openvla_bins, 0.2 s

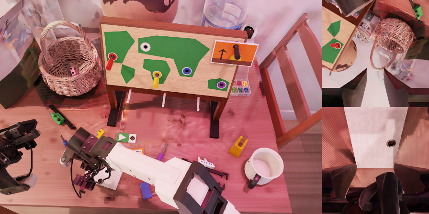R -223 195 851, -39 39 84, -29 81 -51, 67. L -298 39 612, 17 -47 87, -89 30 34, 25. Camera 849, 3 -52 -85

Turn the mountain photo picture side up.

129 120 115 128 128 128 78 127 126 120 130 144 121 74
